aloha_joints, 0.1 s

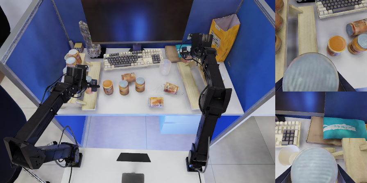R joints -5 117 115 -33 -11 -7, 588 -306 240, 77 13 -62, 16 -99 0, 63. L joints -13 67 62 -38 -8 -5, 342 257 216, 71 -4 -71, -5 -100 0, 63. Camera -181 -23 925, 56 2 -83, 4 -100 1
[-0.220, 1.171, 1.080, -0.658, -0.148, -0.089, 0.72, -0.082, 2.049, 1.999, -0.582, -0.195, -0.128, 0.72]

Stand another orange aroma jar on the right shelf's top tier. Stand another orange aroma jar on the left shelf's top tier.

[0.002, 1.162, 1.132, -0.710, -0.097, -0.049, 0.25, -0.195, 2.223, 2.295, -0.713, -0.294, -0.197, 0.26]
